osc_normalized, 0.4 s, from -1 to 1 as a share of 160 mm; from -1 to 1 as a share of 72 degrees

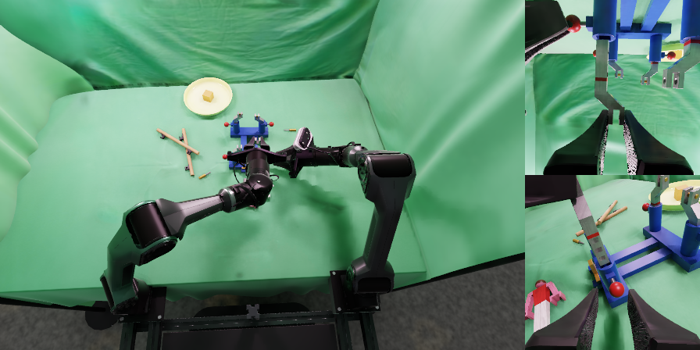R 388 -113 66, 23 88 -41, 90 -35 -25, 30. L 392 -45 158, 94 -5 -34, 5 100 -1, 16. Camera -89 -36 883, 45 -2 -89, -3 -100 1

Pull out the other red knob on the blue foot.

[0.009, 0.064, -0.030, -0.003, 0.000, 0.001, 0.39, 0.005, 0.008, -0.005, 0.002, 0.002, 0.009, 0.97]
